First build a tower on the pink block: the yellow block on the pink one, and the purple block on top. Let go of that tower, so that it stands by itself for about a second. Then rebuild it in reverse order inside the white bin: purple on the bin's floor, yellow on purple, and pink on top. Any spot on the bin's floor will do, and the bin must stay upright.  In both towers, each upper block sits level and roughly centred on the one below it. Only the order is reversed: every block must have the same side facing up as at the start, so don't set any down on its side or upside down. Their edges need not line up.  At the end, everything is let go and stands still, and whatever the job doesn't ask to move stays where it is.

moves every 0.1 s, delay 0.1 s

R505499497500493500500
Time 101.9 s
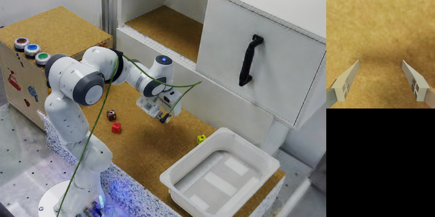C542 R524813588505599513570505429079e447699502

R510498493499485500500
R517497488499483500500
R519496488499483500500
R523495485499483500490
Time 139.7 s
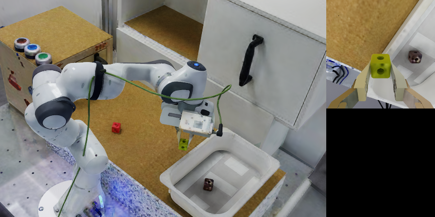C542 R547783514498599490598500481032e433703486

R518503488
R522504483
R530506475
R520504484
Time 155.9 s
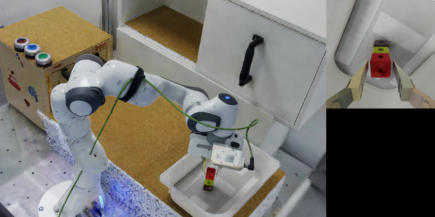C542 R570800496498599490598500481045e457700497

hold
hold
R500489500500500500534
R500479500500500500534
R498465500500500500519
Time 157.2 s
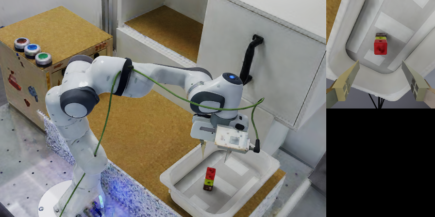C542 R570778496498599490598500481078e452700495

hold
hold
hold
hold
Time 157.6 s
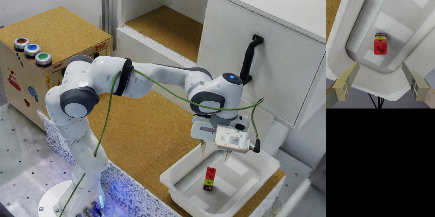C542 R570778496498599490598499481078e452700495

hold
hold
hold
hold
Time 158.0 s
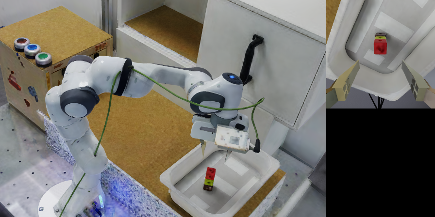C542 R570778496499599490598499481078e452700495

hold
hold
hold
hold
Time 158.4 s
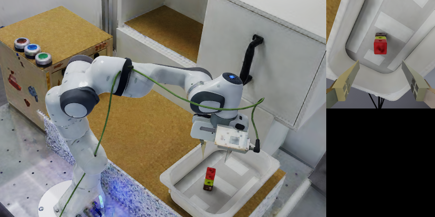C542 R570778496498599490598499481078e452700495

done
